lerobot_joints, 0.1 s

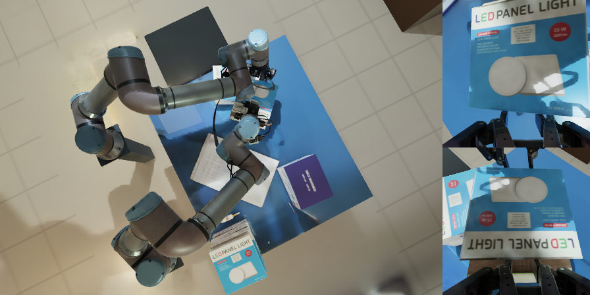R joints 108 -55 83 -136 -81 155, 672 98 120, 24 24 -94, 71 -70 0, 34. L joints 79 -46 62 -113 -101 -56, 806 241 121, 9 -20 -97, -71 67 -21, 45. Camera 434 -78 1420, 4 8 -100, 89 -45 0
{"right_j1.pos": 108.0, "right_j2.pos": -55.4, "right_j3.pos": 83.2, "right_j4.pos": -136.1, "right_j5.pos": -81.1, "right_j6.pos": 155.1, "right_grip.pos": 39, "left_j1.pos": 79.5, "left_j2.pos": -45.9, "left_j3.pos": 62.4, "left_j4.pos": -113.5, "left_j5.pos": -100.7, "left_j6.pos": -56.4, "left_grip.pos": 52}

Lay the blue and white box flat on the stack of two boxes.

{"right_j1.pos": 109.0, "right_j2.pos": -54.7, "right_j3.pos": 81.8, "right_j4.pos": -135.0, "right_j5.pos": -80.3, "right_j6.pos": 152.8, "right_grip.pos": 39, "left_j1.pos": 80.9, "left_j2.pos": -48.2, "left_j3.pos": 66.2, "left_j4.pos": -115.4, "left_j5.pos": -101.0, "left_j6.pos": -58.0, "left_grip.pos": 51}
